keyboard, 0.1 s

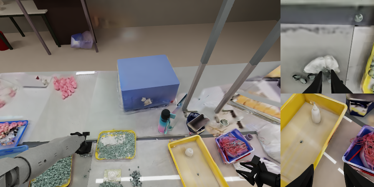R 500 794 165, -47 71 52, 73 0 68, 44. L -377 974 307, -1 100 0, 100 1 5, 13. Base. Camera 995, -1 76 64, 100 2 0

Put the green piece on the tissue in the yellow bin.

L> a1 r2 w2 x9
